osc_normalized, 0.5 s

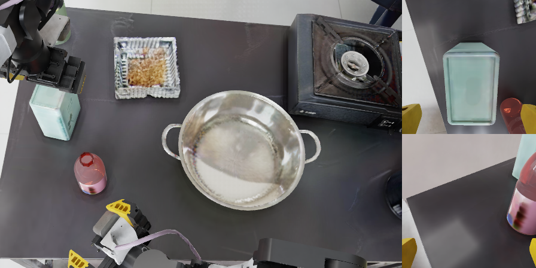R 167 100 72, 56 77 -31, 81 -59 -2, 94. L 421 190 179, 17 -4 -99, -22 -98 0, 85. Camera 8 24 861, 41 -15 -90, -5 -99 14

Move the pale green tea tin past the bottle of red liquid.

[-0.021, 0.096, -0.049, 0.024, -0.047, 0.037, -1.00, -0.005, 0.001, -0.001, 0.000, 0.000, 0.000, -0.80]
